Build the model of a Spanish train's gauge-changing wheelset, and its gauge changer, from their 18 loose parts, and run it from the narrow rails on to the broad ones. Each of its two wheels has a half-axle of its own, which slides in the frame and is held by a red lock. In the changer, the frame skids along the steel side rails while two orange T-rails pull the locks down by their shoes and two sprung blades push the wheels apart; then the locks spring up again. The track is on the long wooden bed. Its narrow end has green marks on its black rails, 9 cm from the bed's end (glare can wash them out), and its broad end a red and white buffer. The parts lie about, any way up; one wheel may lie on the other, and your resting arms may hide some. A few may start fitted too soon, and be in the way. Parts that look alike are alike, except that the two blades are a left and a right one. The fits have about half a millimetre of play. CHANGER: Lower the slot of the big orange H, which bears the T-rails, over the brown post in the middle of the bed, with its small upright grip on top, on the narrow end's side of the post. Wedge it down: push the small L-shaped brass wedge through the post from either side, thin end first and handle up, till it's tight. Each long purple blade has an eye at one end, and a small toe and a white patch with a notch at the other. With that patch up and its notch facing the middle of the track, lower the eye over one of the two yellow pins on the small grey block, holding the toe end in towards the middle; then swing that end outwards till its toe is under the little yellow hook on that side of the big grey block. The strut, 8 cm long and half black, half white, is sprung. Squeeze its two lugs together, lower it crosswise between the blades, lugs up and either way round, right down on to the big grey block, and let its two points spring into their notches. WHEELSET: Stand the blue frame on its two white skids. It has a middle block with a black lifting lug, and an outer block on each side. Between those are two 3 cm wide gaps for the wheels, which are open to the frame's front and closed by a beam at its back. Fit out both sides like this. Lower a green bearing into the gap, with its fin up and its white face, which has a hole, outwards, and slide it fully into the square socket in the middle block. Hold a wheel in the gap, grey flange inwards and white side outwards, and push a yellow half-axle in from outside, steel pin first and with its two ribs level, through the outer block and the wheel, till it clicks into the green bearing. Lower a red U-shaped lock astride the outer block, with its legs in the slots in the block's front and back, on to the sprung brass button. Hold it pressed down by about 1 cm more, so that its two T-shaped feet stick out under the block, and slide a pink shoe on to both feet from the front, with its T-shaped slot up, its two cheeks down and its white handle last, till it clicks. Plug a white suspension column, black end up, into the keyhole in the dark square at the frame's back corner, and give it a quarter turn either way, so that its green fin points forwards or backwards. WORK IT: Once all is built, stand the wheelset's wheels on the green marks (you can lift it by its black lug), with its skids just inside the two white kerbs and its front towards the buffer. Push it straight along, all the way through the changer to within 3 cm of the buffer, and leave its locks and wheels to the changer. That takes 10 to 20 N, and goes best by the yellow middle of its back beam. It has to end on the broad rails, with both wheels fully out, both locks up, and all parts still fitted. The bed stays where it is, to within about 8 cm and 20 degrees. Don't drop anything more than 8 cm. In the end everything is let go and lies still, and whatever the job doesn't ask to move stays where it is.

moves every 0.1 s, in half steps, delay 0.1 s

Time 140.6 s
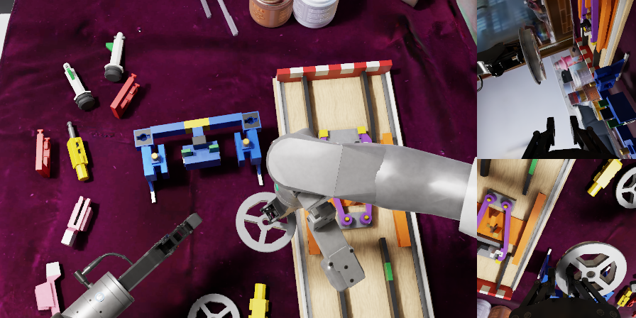C571 R519725307498600506415502448014e590634277 L485727302571504571480597514021e379674241

R462502536500510500490 L501500484495488486500
R468500528500510500490 L501500488497490488500
R477500519500506500490 L501500492498494492500
R478500505500504502490 L500500492498494492500
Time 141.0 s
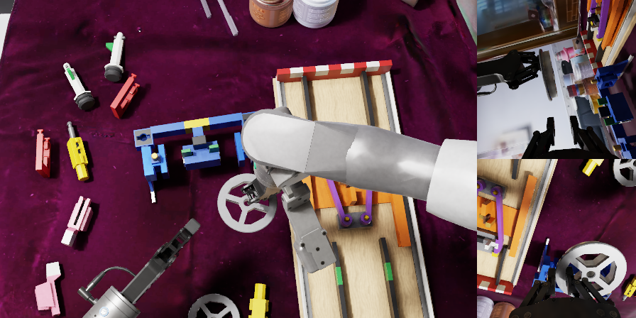C571 R513725313499600507411502454014e583634280 L485726299565500576488599511021e381678241

R478502497500504502490 L500500492497492490500
R478502493e476486503 L501500492497494490500
R482500495498502500490e476484503 L502500494498494492500
R486498497500504500490 L500502496498494494500
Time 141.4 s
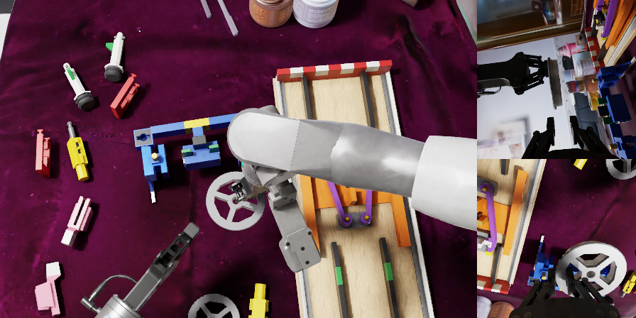C571 R509726313498600507410501456014e579634281 L485726298561497579493599509021e382681241

R486500497 L500502494498496494500
R486500495 L500500494498494494500
R486500497500502500490 L500500496498494494500
R492500497
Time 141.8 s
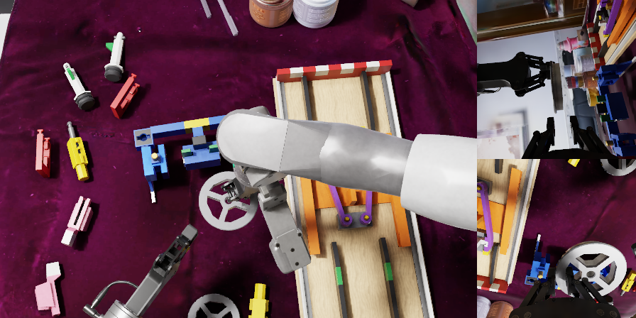C571 R506726313498600507409501458014e577633281 L484726297558495582497600508021e382683241

R496500496
R498500496
R498500496
R498500496
R498500496
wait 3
L507498516502502502507
L514496527502504502507
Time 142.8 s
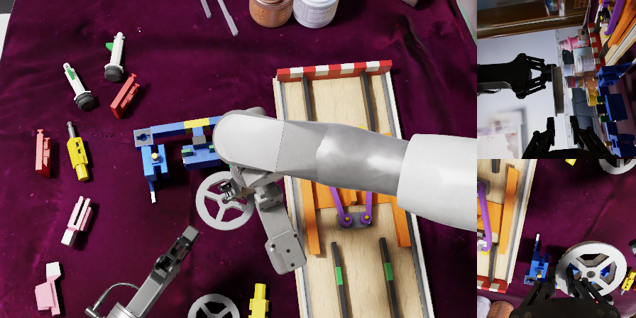C571 R505726313498600508409501458014e576633282 L485726297557495582498600507023e383684241

L514492527
L513494523
L513496519
L511498515
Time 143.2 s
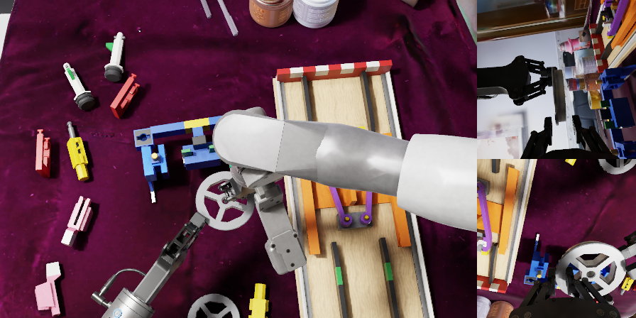C571 R505726313498600508409501458014e576633282 L487725302558495581498600508028e384684243

L509498513
L507500514
L509498513
L509500511
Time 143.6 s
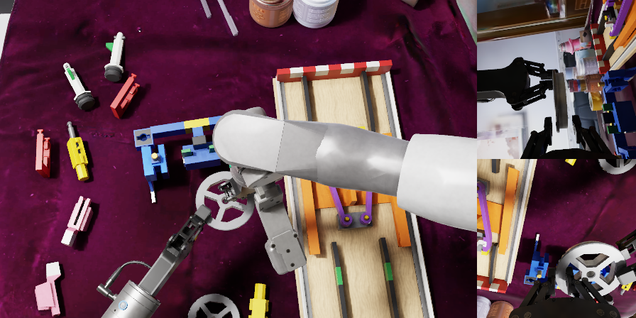C571 R505726313498600508409501458014e576633282 L489725305558495581498600508028e385685245

L507498510
L502500506
hold
hold
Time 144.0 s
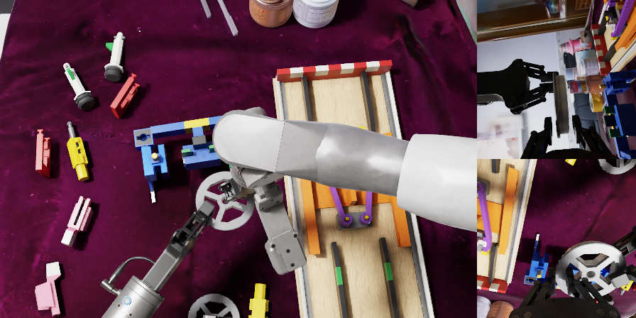C571 R505726313498600508409501458014e576633282 L490725306559495581498600508028e386686246

hold
L500500502500500500472
L500500500500500500472
L500500500500500500483
L500500500500500500487
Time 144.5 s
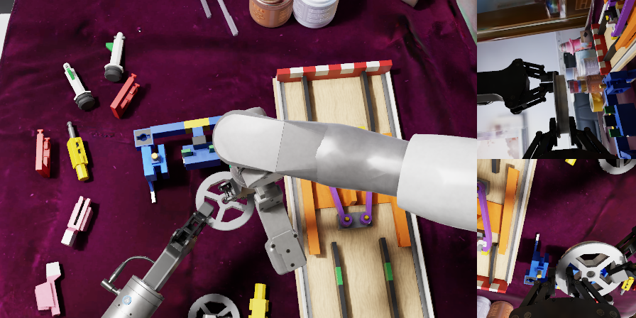C571 R505726313498600508409501458014e576633282 L490725306558495581498600508015e386686246

L500500500500500500487
L500500500500500500487
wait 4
R500500500498500500514
R500500500498500500511
R500500500500500500509
hold
